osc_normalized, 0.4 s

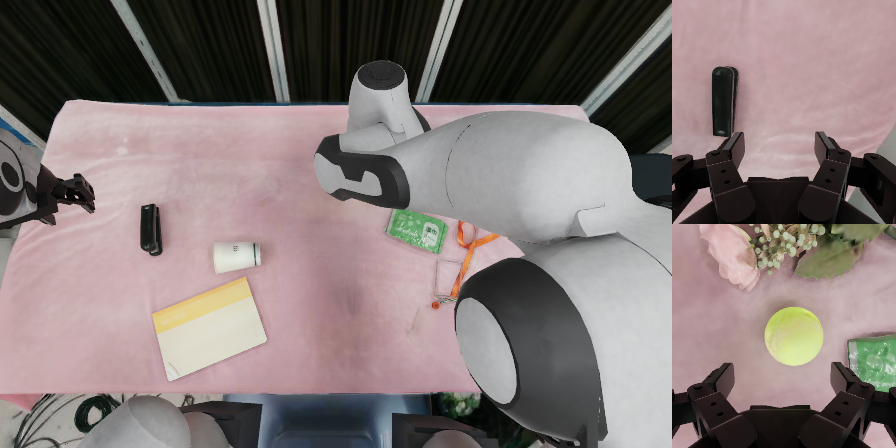R 563 -53 86, -1 2 -100, -36 -93 -1, 85. L 412 507 177, -1 5 -100, -43 90 5, 62. Camera 152 -16 868, 36 2 -93, 6 -100 0

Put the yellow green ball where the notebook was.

[-0.004, 0.005, 0.003, -0.002, 0.000, -0.004, -1.00, 0.000, 0.000, 0.000, 0.000, 0.000, 0.000, -0.46]
